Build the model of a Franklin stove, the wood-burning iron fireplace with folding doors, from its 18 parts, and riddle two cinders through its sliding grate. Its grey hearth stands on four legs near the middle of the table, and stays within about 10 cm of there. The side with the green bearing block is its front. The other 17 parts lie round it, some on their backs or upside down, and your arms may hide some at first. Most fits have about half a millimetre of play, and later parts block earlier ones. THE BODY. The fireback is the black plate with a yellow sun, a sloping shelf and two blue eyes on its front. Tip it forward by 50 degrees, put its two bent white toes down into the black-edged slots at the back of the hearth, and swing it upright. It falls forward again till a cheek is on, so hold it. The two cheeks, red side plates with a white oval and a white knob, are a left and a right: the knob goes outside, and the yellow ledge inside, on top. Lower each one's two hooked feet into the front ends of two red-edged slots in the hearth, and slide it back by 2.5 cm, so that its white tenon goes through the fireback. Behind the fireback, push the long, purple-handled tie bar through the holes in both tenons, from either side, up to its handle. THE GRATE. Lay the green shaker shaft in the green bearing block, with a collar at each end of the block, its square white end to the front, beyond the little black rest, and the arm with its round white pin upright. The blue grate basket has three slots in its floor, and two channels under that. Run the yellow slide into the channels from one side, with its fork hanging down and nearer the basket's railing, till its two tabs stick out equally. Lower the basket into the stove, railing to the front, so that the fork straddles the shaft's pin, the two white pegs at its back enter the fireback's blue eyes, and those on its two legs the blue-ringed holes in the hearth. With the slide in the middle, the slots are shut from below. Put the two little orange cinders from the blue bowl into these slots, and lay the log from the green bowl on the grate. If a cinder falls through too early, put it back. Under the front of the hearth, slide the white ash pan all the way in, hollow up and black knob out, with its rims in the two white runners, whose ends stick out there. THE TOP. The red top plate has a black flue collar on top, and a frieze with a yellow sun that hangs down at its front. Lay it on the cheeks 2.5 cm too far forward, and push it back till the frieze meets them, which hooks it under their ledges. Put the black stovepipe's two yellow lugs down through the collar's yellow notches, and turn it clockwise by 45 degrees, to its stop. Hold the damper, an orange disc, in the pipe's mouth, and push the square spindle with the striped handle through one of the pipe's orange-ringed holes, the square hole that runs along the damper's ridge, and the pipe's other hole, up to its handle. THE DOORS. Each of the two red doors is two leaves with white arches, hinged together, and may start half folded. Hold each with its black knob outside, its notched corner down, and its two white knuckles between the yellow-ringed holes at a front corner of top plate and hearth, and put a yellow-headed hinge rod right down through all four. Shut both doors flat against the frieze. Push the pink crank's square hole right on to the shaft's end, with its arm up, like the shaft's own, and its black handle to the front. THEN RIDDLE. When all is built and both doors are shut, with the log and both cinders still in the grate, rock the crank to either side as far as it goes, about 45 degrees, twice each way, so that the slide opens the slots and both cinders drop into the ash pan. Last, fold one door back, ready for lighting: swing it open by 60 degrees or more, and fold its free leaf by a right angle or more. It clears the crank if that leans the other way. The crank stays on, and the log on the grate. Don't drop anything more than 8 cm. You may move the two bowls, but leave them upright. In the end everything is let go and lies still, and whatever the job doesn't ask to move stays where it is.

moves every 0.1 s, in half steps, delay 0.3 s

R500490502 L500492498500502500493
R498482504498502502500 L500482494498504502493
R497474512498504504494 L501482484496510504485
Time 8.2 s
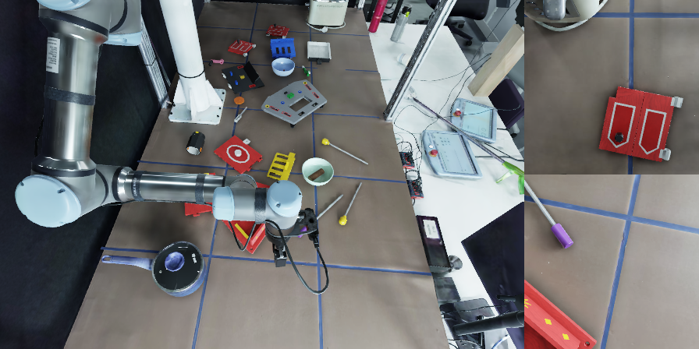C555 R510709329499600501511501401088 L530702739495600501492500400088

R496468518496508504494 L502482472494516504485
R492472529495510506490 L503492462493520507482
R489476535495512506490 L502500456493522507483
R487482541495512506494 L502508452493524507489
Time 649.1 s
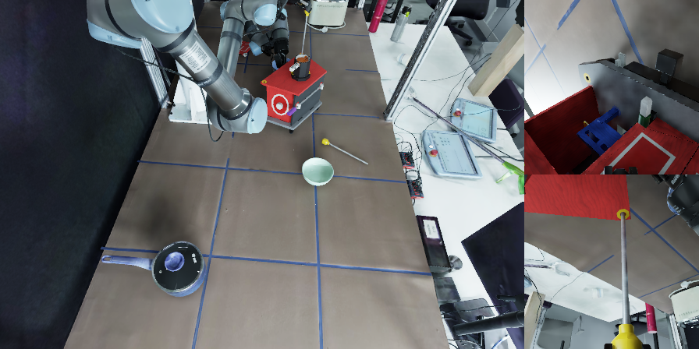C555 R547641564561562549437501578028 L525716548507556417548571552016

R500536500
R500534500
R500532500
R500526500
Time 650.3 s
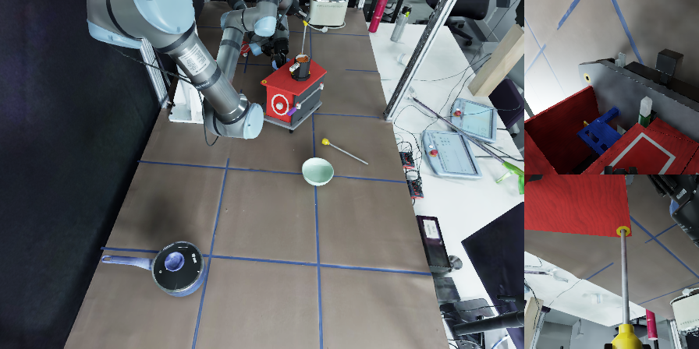C555 R547651564561562549437501578028 L525716548507556417548571552016

R500514500
R500514500
R500514500
R500516500
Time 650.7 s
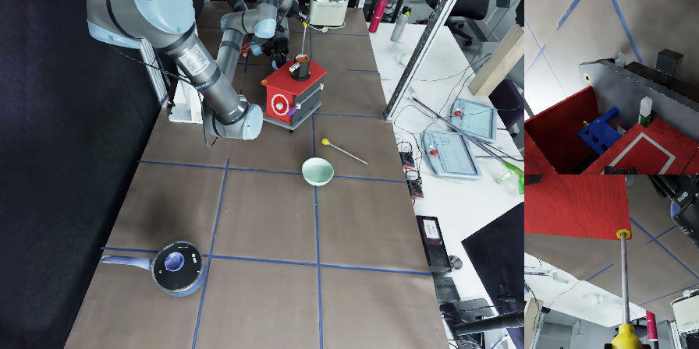C555 R547653564561562549437501578028 L525716548507556417548571552016

R500518500
R500526500
R500534500
R500542500
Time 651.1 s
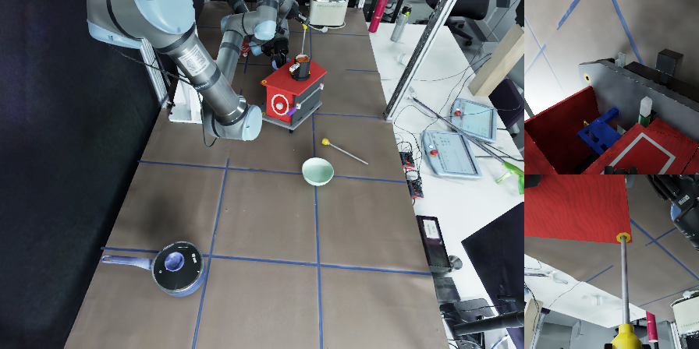C555 R547655564561562549437501578028 L525716548507556417548571552016

R500546500
R500548500
R500548500
R500548500
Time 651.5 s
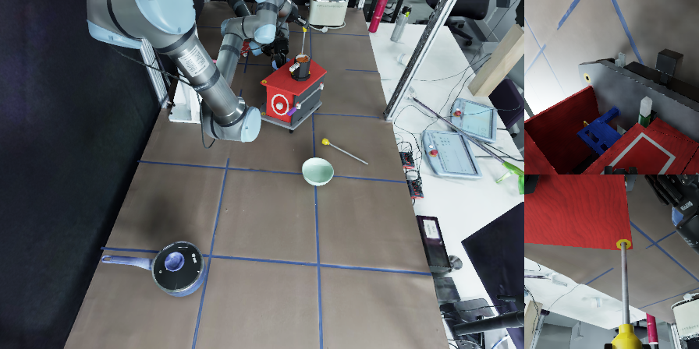C555 R547659564561562549437501578028 L525716548507556417548571552016

R500546500
R500546500
R500546500
R502548500
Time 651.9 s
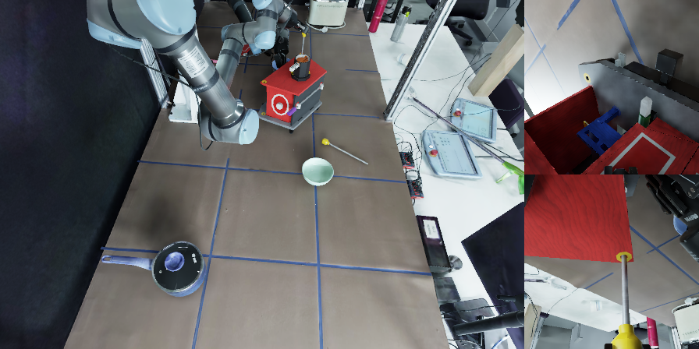C555 R547664564561562549437501578028 L525716548507556417548571552016

R502548500
R502546500
R500542500
R500532500
